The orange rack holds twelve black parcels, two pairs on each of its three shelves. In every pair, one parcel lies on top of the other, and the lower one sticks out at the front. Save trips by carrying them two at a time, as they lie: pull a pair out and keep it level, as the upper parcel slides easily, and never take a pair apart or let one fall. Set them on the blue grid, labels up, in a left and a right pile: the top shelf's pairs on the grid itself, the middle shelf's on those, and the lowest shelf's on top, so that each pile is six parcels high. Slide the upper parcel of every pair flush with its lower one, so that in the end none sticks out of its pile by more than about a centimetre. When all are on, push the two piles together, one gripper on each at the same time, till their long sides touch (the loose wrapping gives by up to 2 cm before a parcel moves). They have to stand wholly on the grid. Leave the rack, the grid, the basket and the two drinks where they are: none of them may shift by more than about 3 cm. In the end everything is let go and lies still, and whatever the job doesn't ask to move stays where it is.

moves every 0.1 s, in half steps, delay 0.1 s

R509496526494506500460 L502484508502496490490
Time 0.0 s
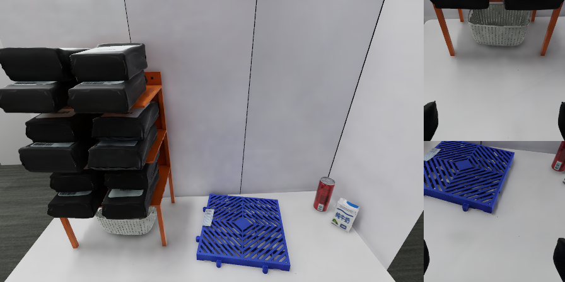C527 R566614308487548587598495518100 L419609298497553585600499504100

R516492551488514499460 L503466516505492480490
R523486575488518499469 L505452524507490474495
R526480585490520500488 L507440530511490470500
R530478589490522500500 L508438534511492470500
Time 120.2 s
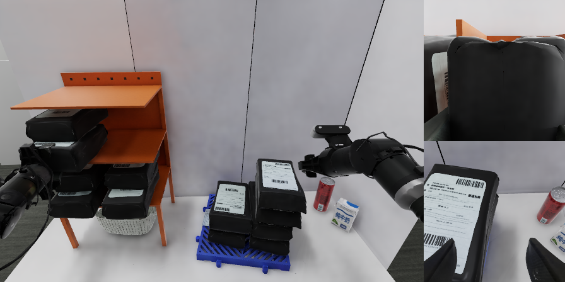C527 R569582376497561579600500503055 L395571371482502598499400502062

L500500500500500500460
L500492496
L500482494502498500490
L500478494
L498472492502496500490
L500474492
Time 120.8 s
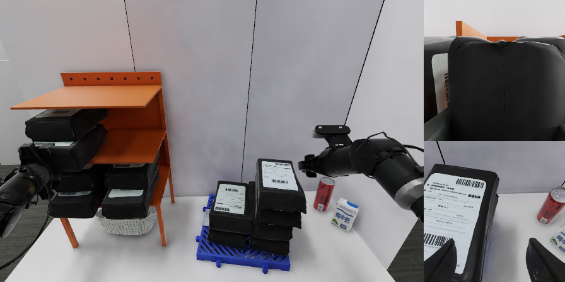C527 R569582376497561579600500503055 L394571371481503598499400503062

L502476492
L502478492
L502478492
L502478492
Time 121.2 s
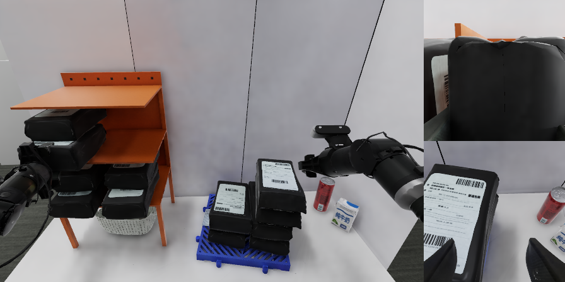C527 R569582376497561579600500503055 L394571371481504598499400503062

L502478492
L504478492
L504480494
L504482496
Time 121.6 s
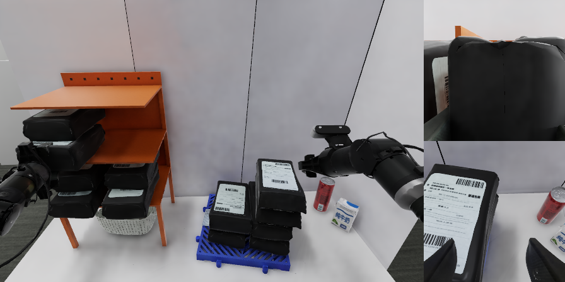C527 R569582376497561579600500503055 L394570370479504598499400504062

L506484498
L506486500
L504488500
L504490500
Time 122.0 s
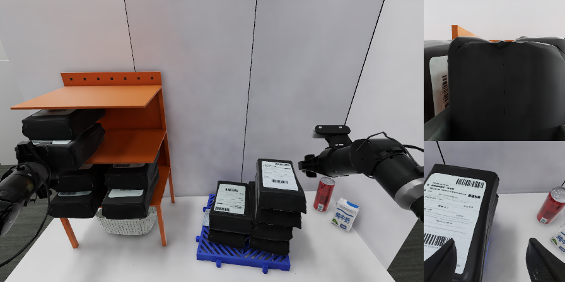C527 R569582376497561579600500503055 L394569370480503598499400503062

L502494500
L502496500
hold
hold
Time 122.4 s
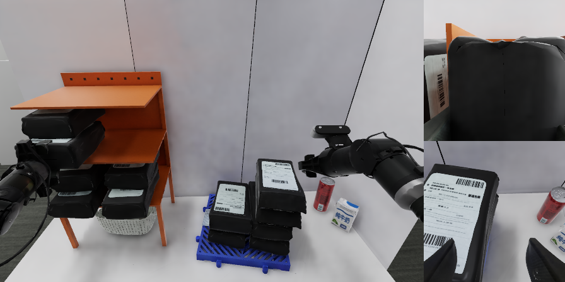C527 R568582376497561579600500503055 L394568370480502598499400502062

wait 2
L503500482500498500490
L508500464
L524504463498500500490
L535514474494504500490
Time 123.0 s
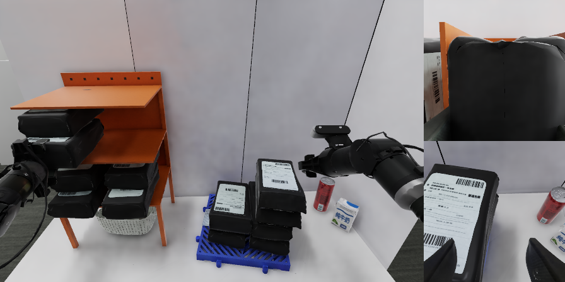C527 R568582376497561579600500503055 L396566367480500598499400500062

L557518479494512500490
L571518477494516500490
L553518482494512500490
L555518482494514502490
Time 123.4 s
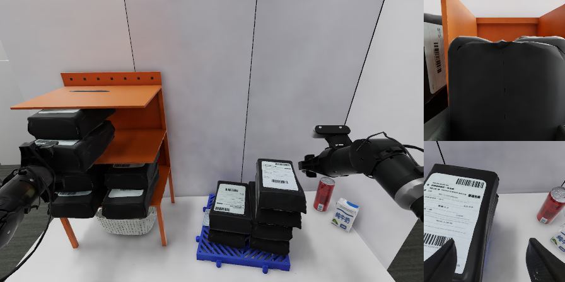C527 R568582376497561579600500503055 L405566363487500599499400500062

L563518479494518500490
L561518481494516502490
L565518479494520502490
L571518479494522502490
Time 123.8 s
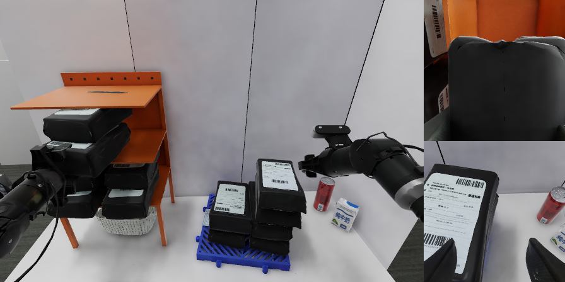C527 R568582376497561579600500503055 L417566359498500600499400500062

L563518481494520500490
L567518481494522502490
L573518481494524502490
L565518483494520502490
